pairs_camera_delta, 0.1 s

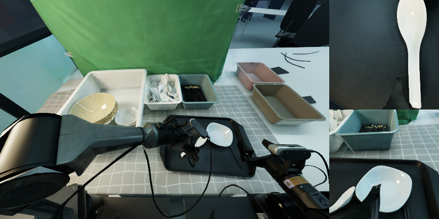R 331 127 416, -5 -47 88, 100 -1 5, 100. L 111 167 494, 37 44 82, 49 65 -58, 48. Camera 545, -2 -66 -75

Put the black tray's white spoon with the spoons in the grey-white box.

R: position x=+0 y=+0 z=+0 | L: position x=+1 y=+4 z=+5 grip=-3
